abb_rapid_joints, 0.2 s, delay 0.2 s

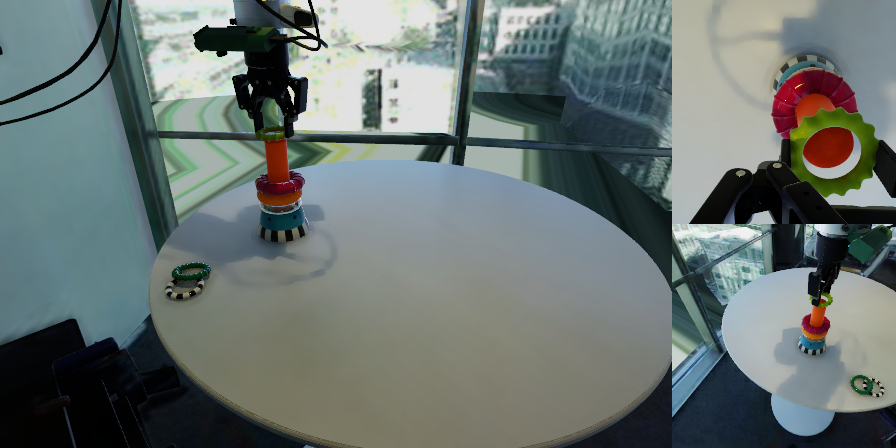R joints 19 16 3 -108 -1 125 -2, 578 222 206, 1 0 -100, -43 90 0, 62. Camera 203 -435 410, 54 70 -47, 78 -62 -2
MoveAbsJ [18.5,15.7,2.7,-108.4,-0.7,124.9,-2.5], vmax, fine, tool0;
g_MoveTo 62.1;

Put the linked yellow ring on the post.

MoveAbsJ [18.5,16.4,2.7,-107.5,-0.7,124.2,-2.5], vmax, fine, tool0;
g_MoveTo 22.1;
